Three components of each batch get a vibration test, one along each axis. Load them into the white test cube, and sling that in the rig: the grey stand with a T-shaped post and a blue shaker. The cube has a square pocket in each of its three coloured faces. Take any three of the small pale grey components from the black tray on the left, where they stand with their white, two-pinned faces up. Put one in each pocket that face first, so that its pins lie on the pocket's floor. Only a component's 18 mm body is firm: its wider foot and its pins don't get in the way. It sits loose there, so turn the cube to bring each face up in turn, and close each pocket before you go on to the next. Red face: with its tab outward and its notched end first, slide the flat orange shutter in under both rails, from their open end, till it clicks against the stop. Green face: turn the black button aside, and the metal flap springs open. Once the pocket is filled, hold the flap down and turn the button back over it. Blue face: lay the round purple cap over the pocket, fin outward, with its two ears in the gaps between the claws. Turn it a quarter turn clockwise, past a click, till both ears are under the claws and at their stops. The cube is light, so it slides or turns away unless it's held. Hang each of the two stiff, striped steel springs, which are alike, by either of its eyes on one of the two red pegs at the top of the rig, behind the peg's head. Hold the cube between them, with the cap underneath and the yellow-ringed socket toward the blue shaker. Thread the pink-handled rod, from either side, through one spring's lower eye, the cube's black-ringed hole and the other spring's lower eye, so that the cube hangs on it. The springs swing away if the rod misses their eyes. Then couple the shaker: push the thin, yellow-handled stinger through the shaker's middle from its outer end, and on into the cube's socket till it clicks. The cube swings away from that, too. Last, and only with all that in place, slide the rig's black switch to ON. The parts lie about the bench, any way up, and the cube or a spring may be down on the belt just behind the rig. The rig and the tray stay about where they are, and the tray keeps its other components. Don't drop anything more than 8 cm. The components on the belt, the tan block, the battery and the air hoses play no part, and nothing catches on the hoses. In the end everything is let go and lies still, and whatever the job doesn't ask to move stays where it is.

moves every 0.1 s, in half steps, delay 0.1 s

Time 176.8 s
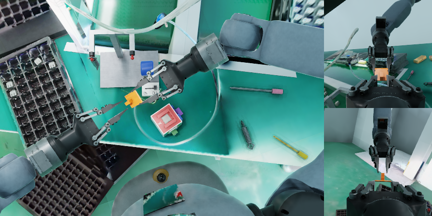C579 R483710299415529457449472582035e619649297 L478708295579520559553527420021e375631203

L507502507
L509504507
L507506507
L504504504500500498479e496516498
L500504502500500498479e497516492
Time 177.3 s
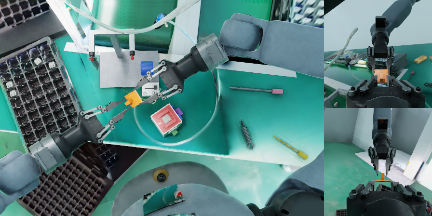C579 R483710299415529457449472582035e619649297 L481708296579519559553527420012e374634204

L498504502500500500489
L498504500500500502494
L498504500500500502494
L498504500498500500494
L498504500
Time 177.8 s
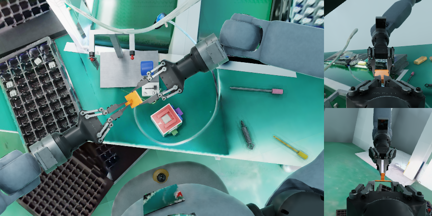C579 R483710299415529457449472581035e619649297 L481708296579518559553527420007e374636203

L498504502
L498504502
L498504502
L498504500
L498504500
L498504500
L498504500
L498504500
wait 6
R500498500500500502514
R500498500500500502513
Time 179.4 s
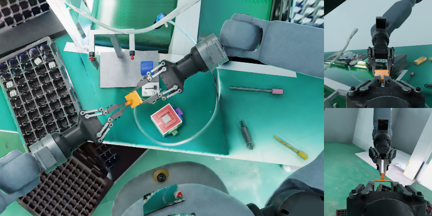C579 R483710299415529457449472582036e619649297 L480708296579518559553526420007e374636203

R500500500500500500509
R500502496 L502496500
R500500496 L502496500
R501500494 L502496500
R501500494 L502496500
R525492507
R550484519
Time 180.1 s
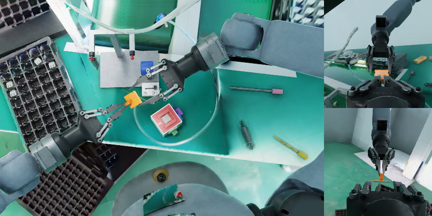C579 R484709300414529457450472582046e620649296 L480709296579519559553526420007e374635203

R550500521503500490505 L513518493487498509494
R541516508504500478505 L522540486474496517494e503484506
R533534491505500472516 L530550479472500519494e505480529
R528548483507500469513 L530558481472498519494
R516532482504498480509 L517536488483498512494
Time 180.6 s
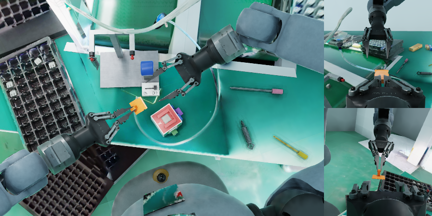C579 R495714304420545460447478582058e624647291 L484718294574539556553518417007e375633207

R512530485504498484517 L518538484485500511494
R520552486504500476515 L517562488478496516494
R516544484504500478510 L520554486481498512494
R514544481504500480518 L518554486483498512494
R514552481504500478516 L515566488480496514494
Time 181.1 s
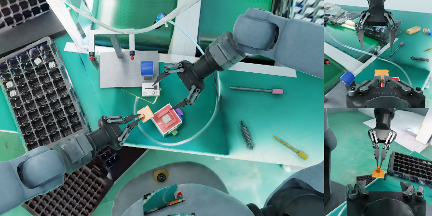C579 R500726302431563464445485582082e624645291 L488733292565558549554509417007e379630224

R516554480504498478510 L520568484480498514494
R516556482504498478511 L515570489482496514494
R516560484504500478509 L513570491485496512494
R516562482504500478507 L513572489485496512494
R510540483503500486500 L507546495489496509494
